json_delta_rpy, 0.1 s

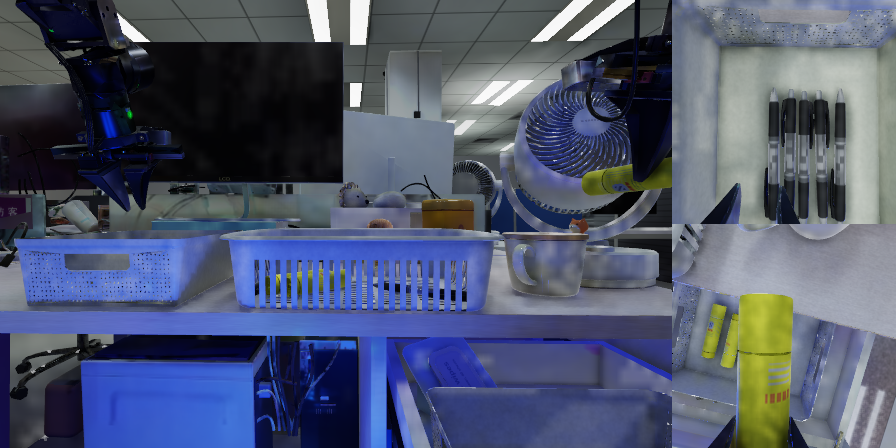R 291 -280 143, 32 6 -94, 22 -98 1, 23. L 504 283 123, 46 0 -89, -1 -100 0, 19. Camera -31 -9 103, 100 1 -2, 1 -100 0

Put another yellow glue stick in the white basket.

{"right": {"position": {"x": -1.3, "y": -3.8, "z": -24.6}, "rotation": {"roll": -0.1, "pitch": 0.1, "yaw": -2.0}, "grip": 0.00}, "left": {"grip": 0.22}}
